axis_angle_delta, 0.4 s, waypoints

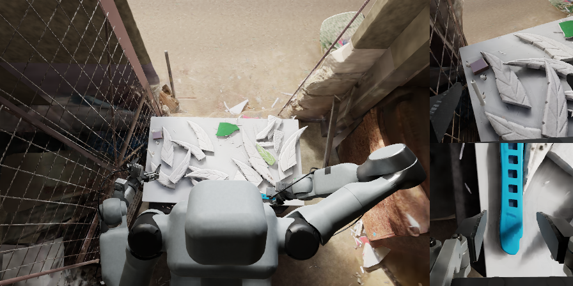R 178 -238 35, 1 25 -97, 100 -6 0, 54. L 298 323 216, 78 -24 -58, -28 -96 2, 100. Camera 6 13 1389, 31 2 -95, 3 -100 -1

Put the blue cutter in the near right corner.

right position: 0.0 0.0 -1.8; gripper: 4.0
